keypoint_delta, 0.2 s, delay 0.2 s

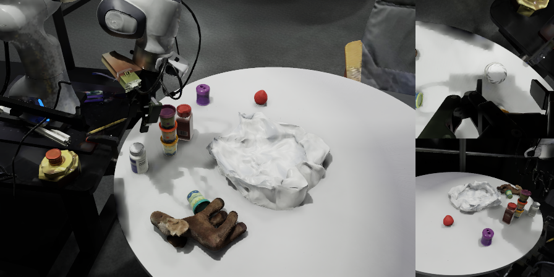R -181 744 866, -26 95 -16, -53 -1 85, 68. Camera 906, 0 68 73, 100 0 0

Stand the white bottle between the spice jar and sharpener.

R494519495494494494491496481
